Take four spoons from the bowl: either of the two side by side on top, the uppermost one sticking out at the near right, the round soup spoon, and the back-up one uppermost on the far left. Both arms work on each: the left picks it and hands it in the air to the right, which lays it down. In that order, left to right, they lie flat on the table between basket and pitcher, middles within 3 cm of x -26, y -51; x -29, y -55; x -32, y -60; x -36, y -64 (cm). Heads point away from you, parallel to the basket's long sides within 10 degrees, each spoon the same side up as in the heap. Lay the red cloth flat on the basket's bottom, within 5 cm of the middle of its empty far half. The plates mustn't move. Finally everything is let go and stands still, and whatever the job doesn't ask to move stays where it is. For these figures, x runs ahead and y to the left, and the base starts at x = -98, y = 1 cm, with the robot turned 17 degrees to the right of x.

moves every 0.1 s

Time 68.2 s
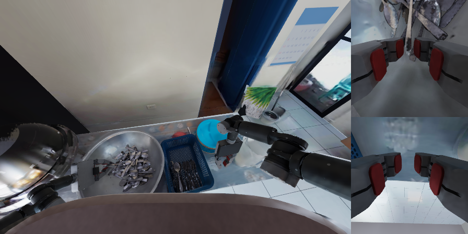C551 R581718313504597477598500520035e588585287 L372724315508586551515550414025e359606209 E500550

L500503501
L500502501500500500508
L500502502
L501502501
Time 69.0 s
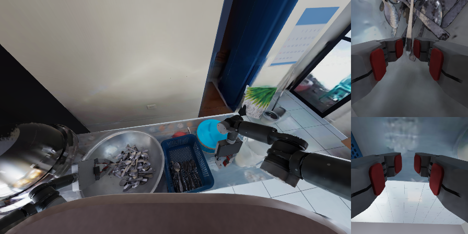C551 R581718313504597477598500520032e588585287 L372724316508585551514550415028e359606210 E500550

R500500500500500500505
hold
hold
hold
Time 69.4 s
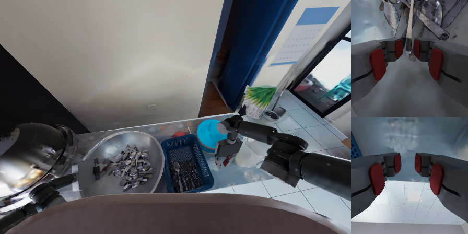C551 R581718313504597477598500520037e588585287 L372724316508585551515550415029e359606210 E500550

hold
hold
hold
R500501500500500500505
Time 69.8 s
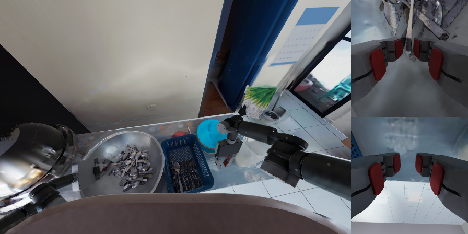C551 R581718313504597477598500520038e588585287 L372724316508585551515550415029e359606210 E500550

hold
hold
hold
R500501500500500500505
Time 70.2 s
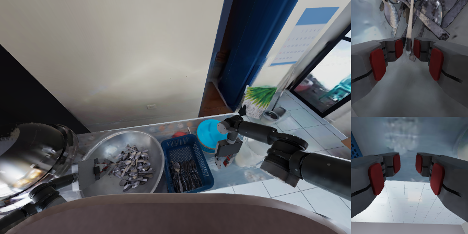C551 R581718313504597477598500520038e588585287 L372724316508585551514550415029e359606210 E500550

hold
hold
hold
hold
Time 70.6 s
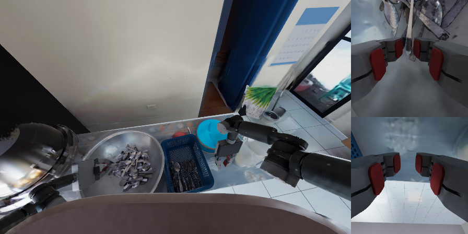C551 R581718313504597477598500520036e588585287 L372724316508585551514550415029e359606210 E500550

hold
hold
R500500500500500500505
hold
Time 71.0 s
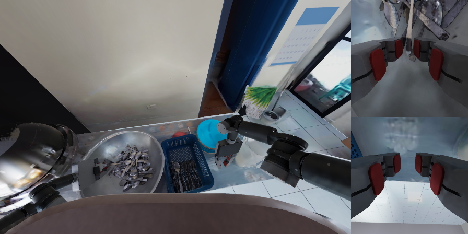C551 R581718313504597477598500520037e588585287 L372724316508585551514550415029e359606210 E500550

hold
hold
hold
hold
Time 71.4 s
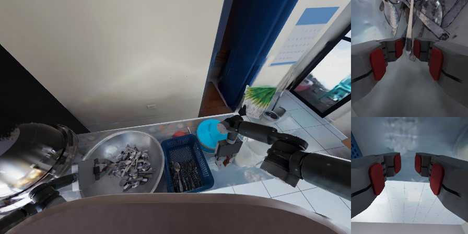C551 R581718313504597477598500520033e588585287 L372724316508585551514550415029e359606210 E500550

hold
R500501500500500500507
hold
hold
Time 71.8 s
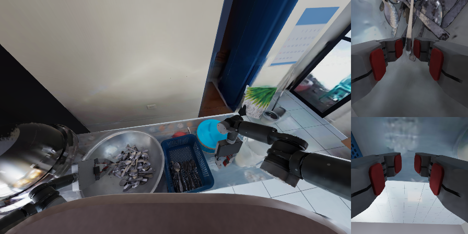C551 R581718313504597477598500520033e588585287 L372724316508585551514550415029e359606210 E500550

hold
hold
hold
hold
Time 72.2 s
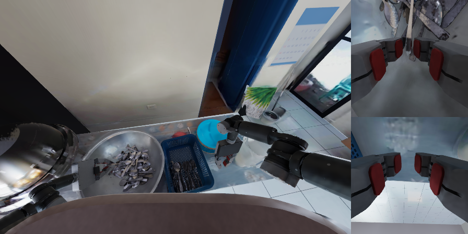C551 R581718313504597477598500520034e588585287 L372724316508585551514550415029e359606210 E500550

hold
hold
hold
hold
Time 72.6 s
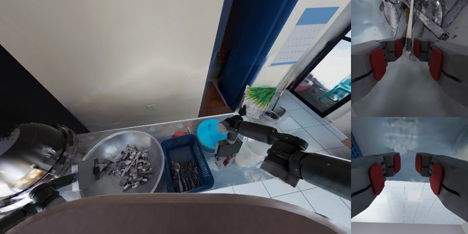C551 R581718313504597477598500520038e588585287 L372724316508585551514550415029e359606210 E500550

hold
hold
hold
R501500500500500500505
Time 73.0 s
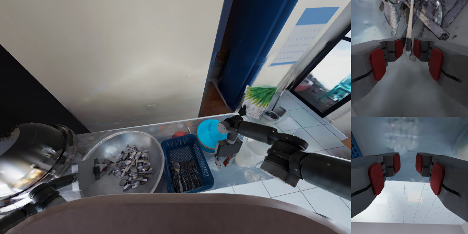C551 R581718313504597477598500520039e588585287 L372724316508585551514550415029e359606210 E500550

hold
hold
hold
hold
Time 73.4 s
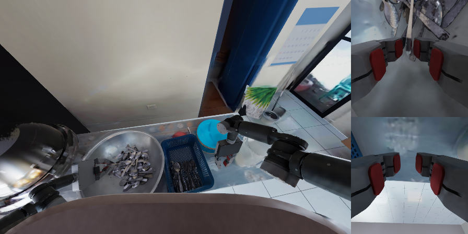C551 R581718313504597477598500520039e588585287 L372724316508585551514550415029e359606210 E500550

hold
L500502500500500500496
R500501500500500500506 L500502501
L501502501
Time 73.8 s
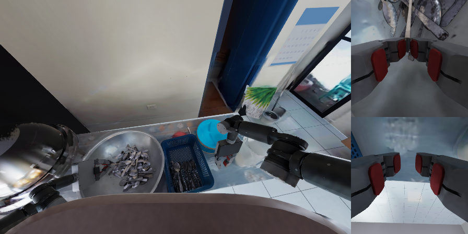C551 R581718313504597477598500520035e588585287 L372725316508586551515550414021e359607211 E500550

L500503502
L500503502
L500503501500500500494
L501503501500500500493
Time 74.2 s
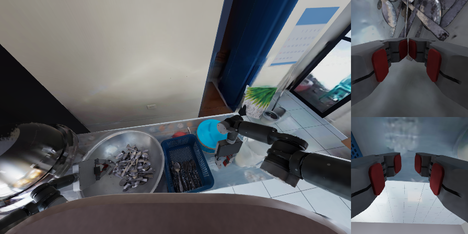C551 R581718313504597477598500520033e588585287 L372726316508586551515550414014e360607211 E500550

L500502501
R500501499500500500505 L500502501
L500502501
L500501501500500500495
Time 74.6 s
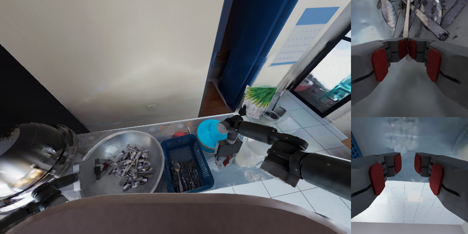C551 R581718313504597477598500520033e588585287 L373726317508585551514550415012e360607212 E500550

L500501500500500500494
R500500500500500500505 L500501500500500500507
hold
L500501501500500500507
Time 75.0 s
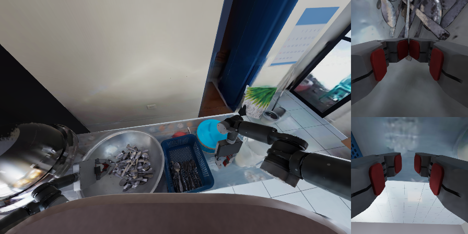C551 R581718313504597477598500520035e588585287 L372726317508585551514550414006e360607212 E500550

hold
L501501500500500500505
L501501500500500500505
L500500500500500500507
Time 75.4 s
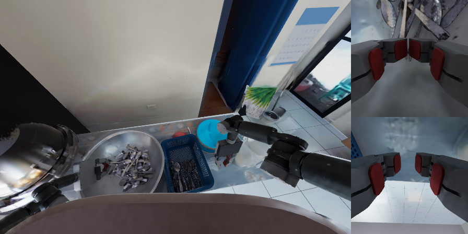C551 R581718313504597477598500520038e588585287 L373726317508585551515550415005e360607212 E500550

L500500500
L500501500500500500507
L500501500500500500506
R500501500500500500506 L500501500500500500505
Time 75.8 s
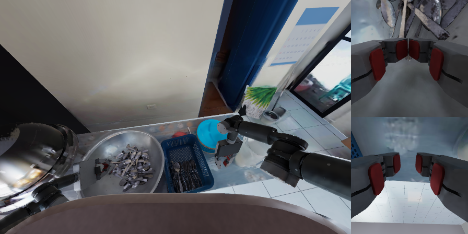C551 R581718313504597477598500520038e588585287 L373726317508586551515550414006e360607212 E500550

L501500501500500500506
L500500501500500500505
hold
hold
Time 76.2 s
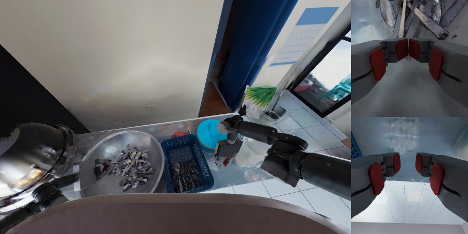C551 R581718313504597477598500520037e588585287 L372727316508586551515550414007e360608212 E500550

L501501500500500500505
L501501500500500500505
R501500500500500500506 L500501500500500500506
L500500500500500500506
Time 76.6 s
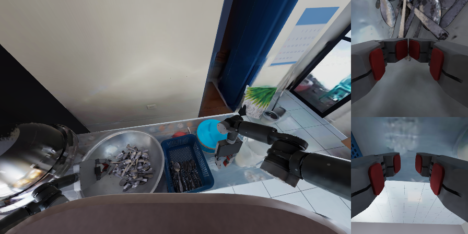C551 R581718313504597477598500520038e588585287 L373727316508586551515550414006e360608212 E500550

L500500500500500500505
R500501500500500500505
L500501501500500500505
L500501501500500500506
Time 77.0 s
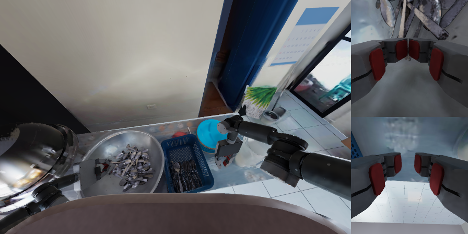C551 R581718313504597477598500520034e588585287 L373727316508586551515550414006e360608212 E500550

hold
R500501500500500500505 L501500500500500500507
L501500500500500500505
L500501500500500500507
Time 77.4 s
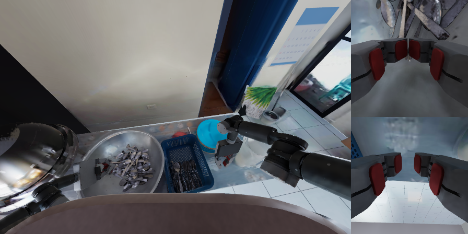C551 R581718313504597477598500520035e588585287 L373726317508586551515550414006e360608212 E500550

R500500500500500500506
L500500501500500500505
L500500500500500500505
L500501500500500500505
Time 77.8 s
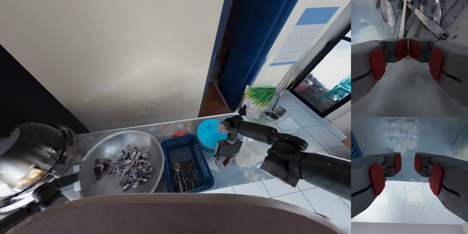C551 R581718313504597477598500520036e588585287 L373726317508586551515550414006e360608212 E500550

R500501499500500500505 L501501501500500500506
L500500500500500500505
L500500500500500500505
R500500500500500500505 L500501500500500500506
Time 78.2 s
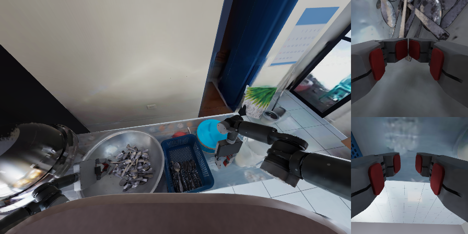C551 R581718313504597477598500520038e588585287 L373726317508586551515550414005e360608212 E500550

L500501501500500500505
L500501500500500500505
L501500500500501500506
hold
